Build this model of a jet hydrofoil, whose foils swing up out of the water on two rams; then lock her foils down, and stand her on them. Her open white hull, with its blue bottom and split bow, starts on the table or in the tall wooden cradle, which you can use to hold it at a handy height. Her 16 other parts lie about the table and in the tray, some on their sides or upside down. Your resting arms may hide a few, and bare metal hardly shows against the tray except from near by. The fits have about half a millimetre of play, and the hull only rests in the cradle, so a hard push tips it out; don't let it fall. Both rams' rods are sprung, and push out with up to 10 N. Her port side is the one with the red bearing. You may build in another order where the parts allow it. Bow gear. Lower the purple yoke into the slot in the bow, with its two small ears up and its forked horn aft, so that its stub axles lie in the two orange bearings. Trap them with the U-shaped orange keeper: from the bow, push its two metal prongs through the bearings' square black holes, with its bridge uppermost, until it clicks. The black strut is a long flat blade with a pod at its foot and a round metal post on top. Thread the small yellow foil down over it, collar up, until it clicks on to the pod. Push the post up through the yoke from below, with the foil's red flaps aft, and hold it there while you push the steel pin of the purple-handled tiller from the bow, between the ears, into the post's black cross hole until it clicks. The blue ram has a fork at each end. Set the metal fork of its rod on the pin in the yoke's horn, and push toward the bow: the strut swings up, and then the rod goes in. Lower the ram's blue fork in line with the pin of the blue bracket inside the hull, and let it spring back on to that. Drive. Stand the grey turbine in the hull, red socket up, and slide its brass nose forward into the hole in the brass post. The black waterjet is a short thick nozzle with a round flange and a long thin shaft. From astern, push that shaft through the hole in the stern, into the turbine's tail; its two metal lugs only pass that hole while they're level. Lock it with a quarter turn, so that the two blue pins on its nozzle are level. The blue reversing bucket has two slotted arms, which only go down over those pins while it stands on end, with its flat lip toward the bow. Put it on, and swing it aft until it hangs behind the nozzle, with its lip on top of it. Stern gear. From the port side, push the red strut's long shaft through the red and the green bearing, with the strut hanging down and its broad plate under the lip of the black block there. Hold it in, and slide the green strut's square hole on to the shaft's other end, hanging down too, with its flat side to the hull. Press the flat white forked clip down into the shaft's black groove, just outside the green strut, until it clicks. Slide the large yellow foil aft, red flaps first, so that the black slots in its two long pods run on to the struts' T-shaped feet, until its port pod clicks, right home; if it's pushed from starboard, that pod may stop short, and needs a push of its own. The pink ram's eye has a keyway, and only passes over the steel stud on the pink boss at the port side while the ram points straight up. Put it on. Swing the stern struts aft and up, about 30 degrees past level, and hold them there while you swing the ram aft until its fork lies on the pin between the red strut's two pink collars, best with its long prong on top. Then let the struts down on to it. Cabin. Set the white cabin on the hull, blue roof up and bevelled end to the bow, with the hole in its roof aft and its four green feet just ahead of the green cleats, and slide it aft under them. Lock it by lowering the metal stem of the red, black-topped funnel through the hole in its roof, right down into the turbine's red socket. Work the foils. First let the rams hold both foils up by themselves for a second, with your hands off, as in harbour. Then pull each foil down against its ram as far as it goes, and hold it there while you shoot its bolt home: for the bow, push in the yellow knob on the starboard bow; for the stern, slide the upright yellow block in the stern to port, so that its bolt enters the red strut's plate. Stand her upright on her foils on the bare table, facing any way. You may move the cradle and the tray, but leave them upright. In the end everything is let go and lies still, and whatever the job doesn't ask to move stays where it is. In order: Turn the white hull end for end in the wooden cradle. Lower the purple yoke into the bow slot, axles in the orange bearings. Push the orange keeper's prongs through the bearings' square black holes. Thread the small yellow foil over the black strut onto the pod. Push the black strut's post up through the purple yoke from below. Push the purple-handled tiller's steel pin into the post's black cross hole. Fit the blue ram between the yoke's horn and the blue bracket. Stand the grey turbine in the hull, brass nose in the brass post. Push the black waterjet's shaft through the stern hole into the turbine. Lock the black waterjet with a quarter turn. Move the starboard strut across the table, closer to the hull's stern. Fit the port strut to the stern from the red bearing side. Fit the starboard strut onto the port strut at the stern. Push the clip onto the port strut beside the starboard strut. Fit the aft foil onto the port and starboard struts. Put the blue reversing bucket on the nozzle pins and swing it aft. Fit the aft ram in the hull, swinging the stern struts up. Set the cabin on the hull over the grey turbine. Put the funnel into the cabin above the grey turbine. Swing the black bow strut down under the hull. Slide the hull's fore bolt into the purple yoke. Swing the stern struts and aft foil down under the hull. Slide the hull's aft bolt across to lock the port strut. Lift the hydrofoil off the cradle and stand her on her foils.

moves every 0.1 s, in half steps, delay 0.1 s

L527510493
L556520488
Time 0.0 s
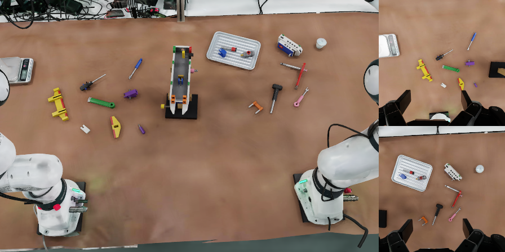C565 R615690472497600507600503504087e630637349 L367682450508599493600492500087e367637340

L581528482501500502500
L596530476
L599530468
L593528464503500503500
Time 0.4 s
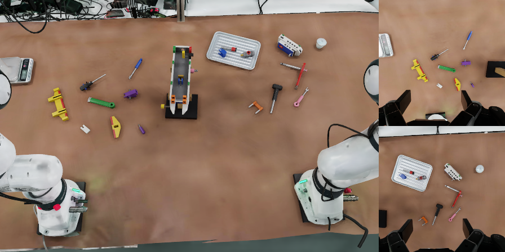C565 R615690472497600507600503504087e630637349 L380687449508599492600492499087e369637338

L589526464
L587528465
L585528465505498502500
L586528467505498502500
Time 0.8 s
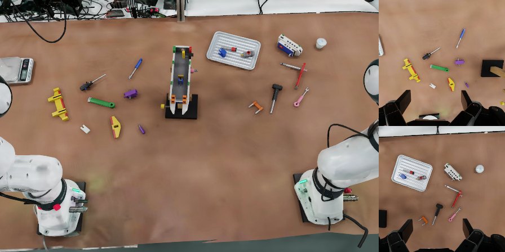C565 R615690472497600507600503504087e630637349 L393691446507600493600493498087e372636335

L586528467
L586528467
L587528469
L587528469503498503500
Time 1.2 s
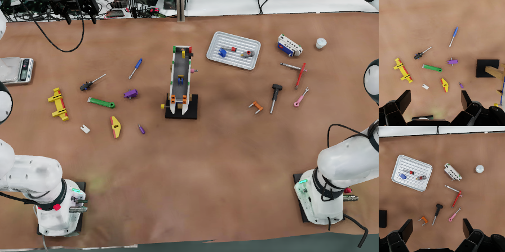C565 R615690472497600507600503504087e630637349 L406696443506600494600494497087e374635332

L587528471
L587528471
L586528472505498502500
L585528474505498502500
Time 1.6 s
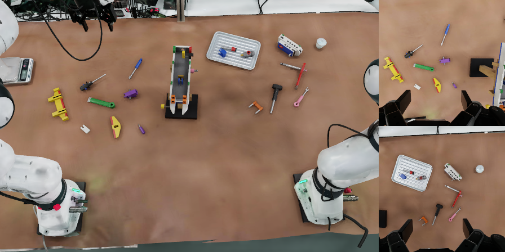C565 R615690472497600507600503504087e630637349 L420701439505600494600494497087e376635331

L585528476
L583530477504498505500
L585530480504498505500
L585532485504500505500
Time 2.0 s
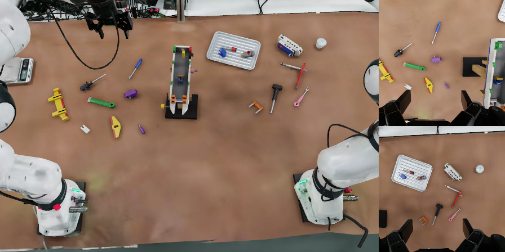C565 R615690472497600507600503504087e630637349 L434705435505600495600494497087e378635331

L585534487504500505500
L586536489502500506500
L586536489502498506500
L589534490504498505500
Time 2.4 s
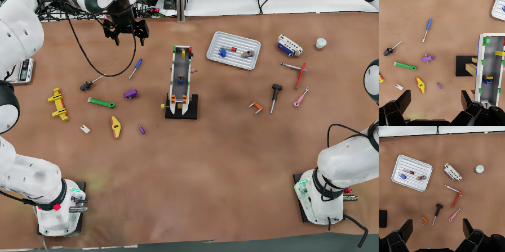C565 R615690472497600507600503504087e630637349 L447711431504600496600496496087e380636333

L589530492504500505500
L590526493
L593524495
L594526496
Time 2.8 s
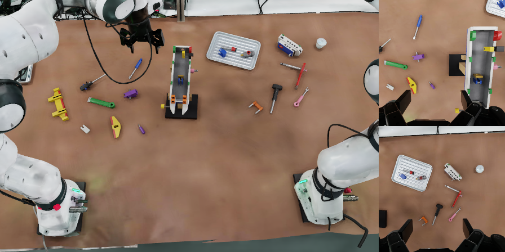C565 R615690472497600507600503504087e630637349 L460716427503600497600497496087e384638336

L596526498503498503500
L596528498
L598528497504500505500
L596530498
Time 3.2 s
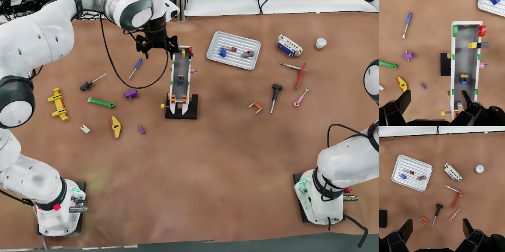C565 R615690472497600507600503504087e630637349 L473721424502600497600498496087e388640341

L590528498
L580526500
L566520503
L547510509
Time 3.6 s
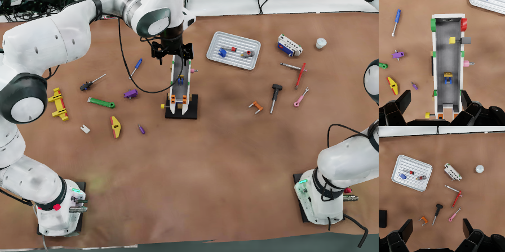C565 R615690472497600507600503504087e630637349 L485726421501600497600499495087e394644346

L531512511
L518514512
L512518513
L511518511
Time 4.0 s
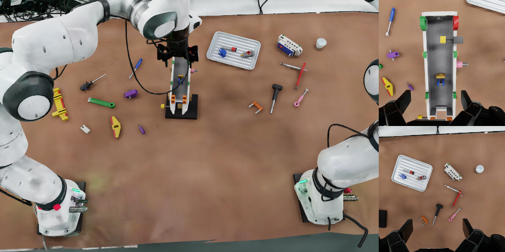C565 R615690472497600507600503504087e630637349 L489729421501600497600499495087e396646349

L509520507
L509520505
L508520503
L506518504505498502500
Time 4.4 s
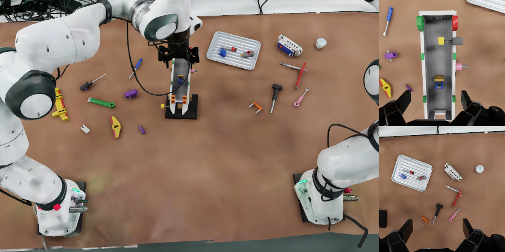C565 R615690472497600507600503504087e630637349 L490732422501600497600499495087e397647350

L505512502505498502500
L503506503505498502500
L503502503
L502500504
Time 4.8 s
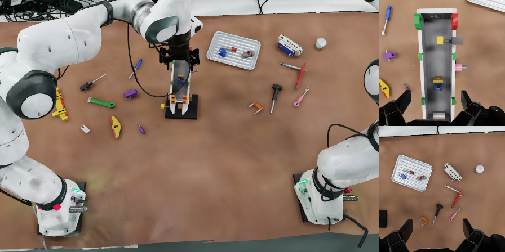C565 R615690472497600507600503504087e630637349 L491734422501600497600499495087e397647350

L502500504
hold
hold
hold
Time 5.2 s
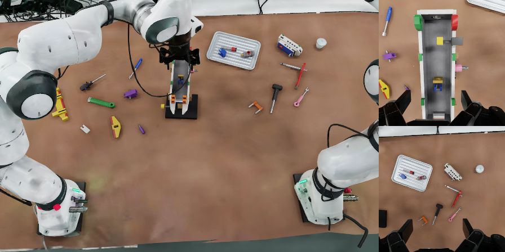C565 R615690472497600507600503504087e630637349 L491734422501600498600499496087e397647350

hold
hold
hold
hold
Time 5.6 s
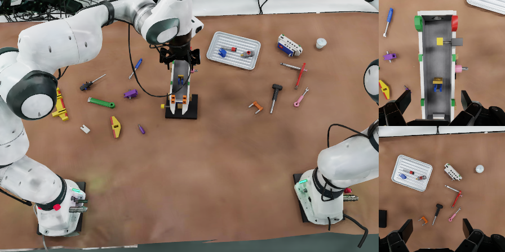C565 R615690472497600507600503504087e630637349 L491734422500600499600500496087e397647350

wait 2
L500518500
L500538500
L499552498
L499556498
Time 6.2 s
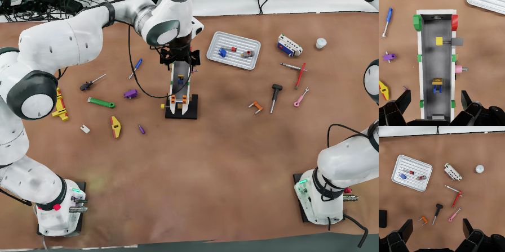C565 R615690472497600507600503504087e630637349 L491736422500600499600500496087e397648350

L498548501
L497538503
L496528506
L496524506
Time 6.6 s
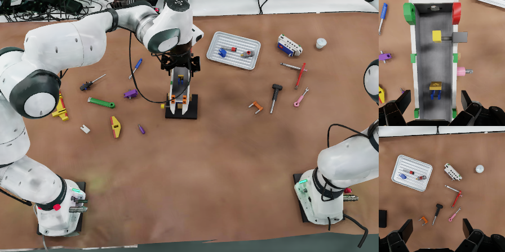C565 R615690472497600507600503504087e630637349 L491744421500600499600500496087e398649351

L498520505
L497520503
L497520503
L497520503
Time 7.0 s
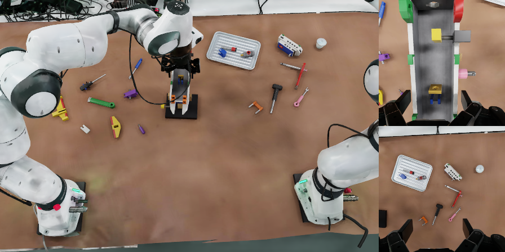C565 R615690472497600507600503504087e630637349 L491747421500600499600500496087e398649352

L498514505
L498508505
L498504505
L498502505
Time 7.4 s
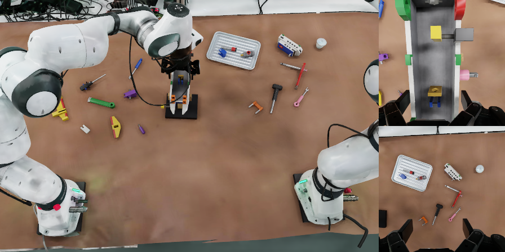C565 R615690472497600507600503504087e630637349 L491748421500600499600500496087e398649353

L498502505
L498502505
L498502505
L500502504
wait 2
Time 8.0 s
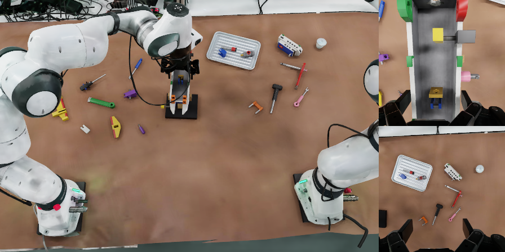C565 R615690472497600507600503504087e630637349 L491749422500600499600500496087e398649353

hold
L502500499500500500460
L502500499500500500460
L500500500500500500460
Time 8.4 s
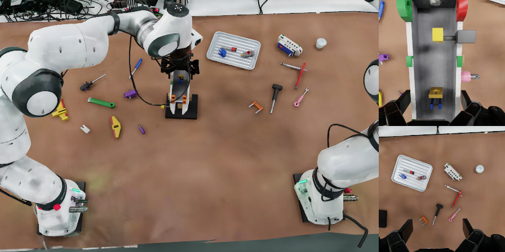C565 R615690472497600507600503504087e630637349 L491749422500600499600500496082e398650353

L501500502500500500460
L501500502500500500460
L501500502500500500460
hold
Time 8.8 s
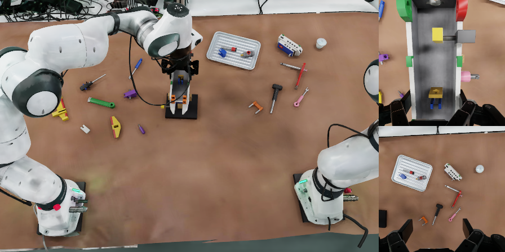C565 R615690472497600507600503504087e630637349 L491749422500600499600500496077e398649353

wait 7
L500494500
L500490500
L501478502
L501468502
L501450502
L500432500
L500392500500506500490
L497356499500512500490
L491368495500528500490
L487396490499542498490
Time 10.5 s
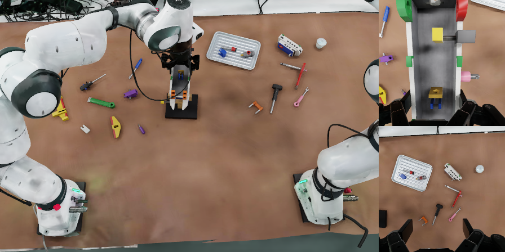C565 R615690472497600507600503504087e630637349 L491740423499600500600501494077e398649352

L485434484497552499490
L482464482496556500490
L480476482493558499490
L478478483495560498490
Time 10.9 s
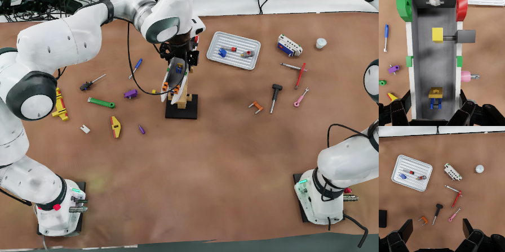C565 R615690472497600507600503504087e630637349 L490732424499600501595501468077e397647350

L476478484495560498490
L476476484497558497490
L475474482497558499490
L477472481499558498490
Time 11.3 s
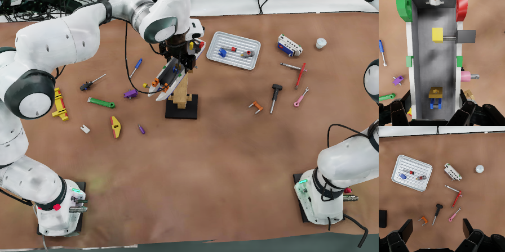C565 R615690472497600507600503504087e630637349 L488733424499600500584501446077e396647350

L477470481499560498490
L476470484499560498490
L475470486500560496490
L475472486500560496490
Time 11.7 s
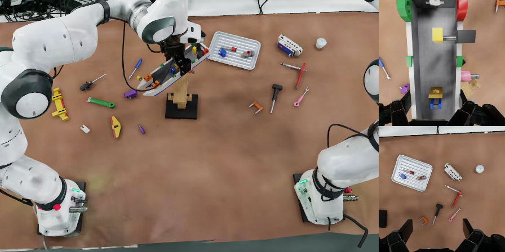C565 R615690472497600507600503504087e630637349 L486733423498600499566500425077e394646350

L475474486500558496490
L477474486501558497490
L477474486501558497490
L479472485501560497490
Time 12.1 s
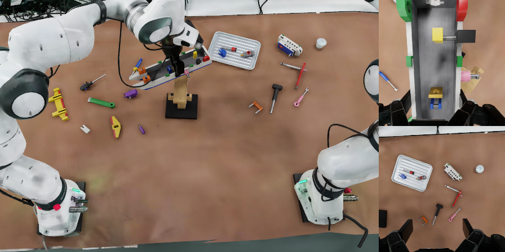C565 R615690472497600507600503504087e630637349 L483734423498600499543500410077e393645349

L477472486501560497490
L477472486501560497490
L477474486501560497490
L477474486501558497490
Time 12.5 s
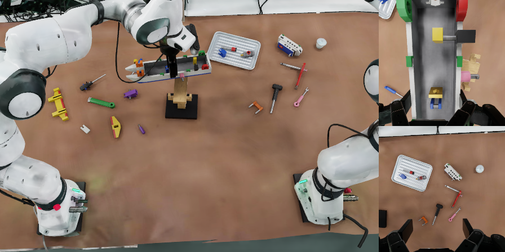C565 R615690472497600507600503504087e630637349 L481734423498600499515499401077e391644348

L478474488501558497490
L478474488501558497490
L478474488500560496490
L477474486500560496490
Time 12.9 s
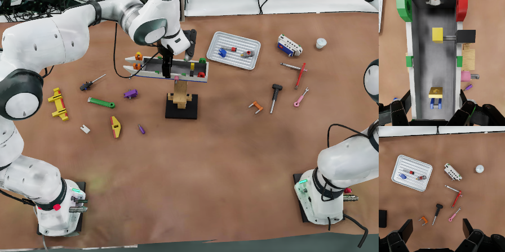C565 R615690472497600507600503504087e630637349 L479734423498600499487499401077e390644348

L477474486500560496490
L476474484501558497490
L478474483500558496490
L480474482500558496490
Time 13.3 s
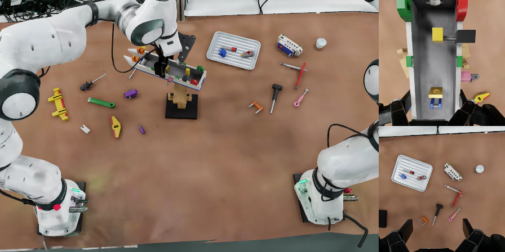C565 R615690472497600507600503504087e630637349 L476735423498600499460499408077e389643347

L480474482498558496490
L480474482498558496490
L480476482498558496490
L480476482498558496490
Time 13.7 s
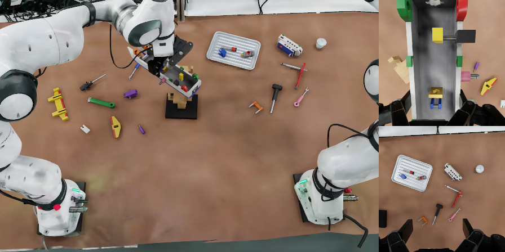C565 R615690472497600507600503504087e630637349 L474735423497600500436498423077e387642346

L482476482498558496490
L482474482498558494490
L482474482500558494490
L482474482500558494490
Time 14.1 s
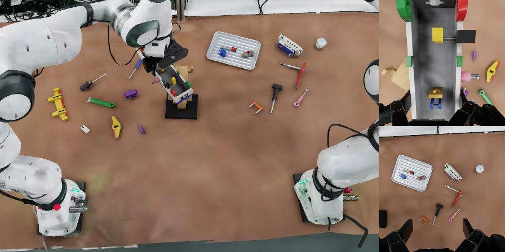C565 R615690472497600507600503504087e630637349 L472735423497600500417497444077e386641345

L479474480500556496490
L479474480498556496490
L481476480498558496490
L482476482498558496490
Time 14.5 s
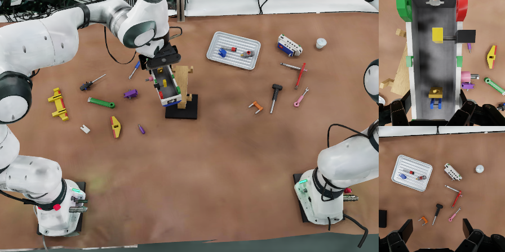C565 R615690472497600507600503504087e630637349 L470735423497600500405497469077e385640343

L482476482500558496490
L482476482500558496490
L484476483500540496490
L489474483500524496490
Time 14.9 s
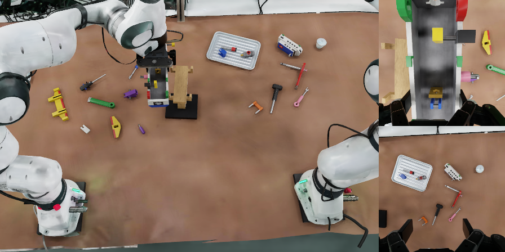C565 R615690472497600507600503504087e630637349 L468736423497600500400497497077e385640342

L493474483500512496490
L496474484500508496490
L498474484500506496490
L496474484500506496490
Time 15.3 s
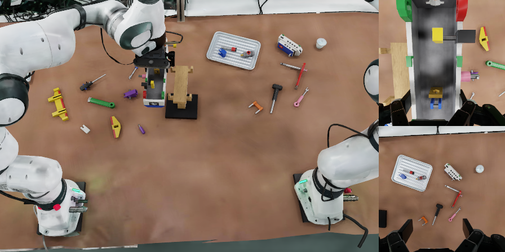C565 R615690472497600507600503504087e630637349 L468736423497600500400497502077e384639341

L497474486500506496490
L497474486500506496490
L497474486500504496490
L497474486500504496490
L495474487500504496490
L495474487500504496490
L495474487500504496490
L496474484500504496490
L496474484500504496490
L495478487
L494482490
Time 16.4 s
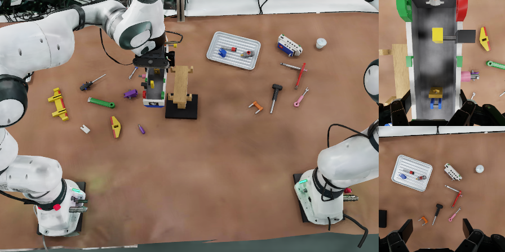C565 R615690472497600507600503504087e630637349 L468735422498600500400498503077e384639340

L496484491
L497486493
L499486492
L499486492
L520486490
L543486489
L565488489
